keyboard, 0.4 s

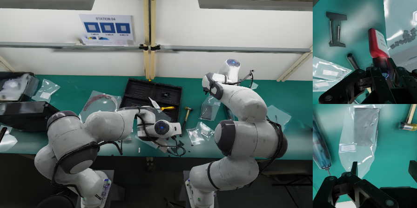R 408 965 638, 2 100 8, -98 0 18, 83. L 103 1059 394, 18 94 27, -76 -4 64, 19. Camera 1189, 2 87 50, 100 -2 0

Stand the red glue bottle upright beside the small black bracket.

R> x1 L> f8 x19
